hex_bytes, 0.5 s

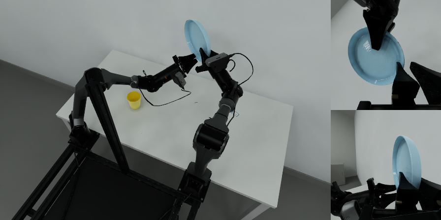R 158 639 762, -42 -23 88, 91 -8 41, 17. L 124 721 798, 86 -36 36, 34 93 12, 28. Camera 1069, 0 81 58, 100 0 0

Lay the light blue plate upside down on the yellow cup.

7EF7F4809800800800FFF5796D168574C6E088CB80
